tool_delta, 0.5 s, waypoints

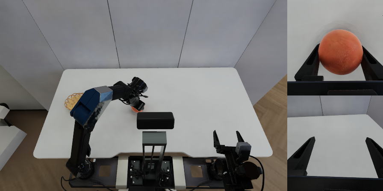R 359 692 267, 3 1 100, 100 4 -3, 97. L -42 791 473, 21 94 26, 78 0 -63, 69. Camera 830, -1 82 57, 100 1 0

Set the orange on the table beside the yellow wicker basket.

L513474406505501484460
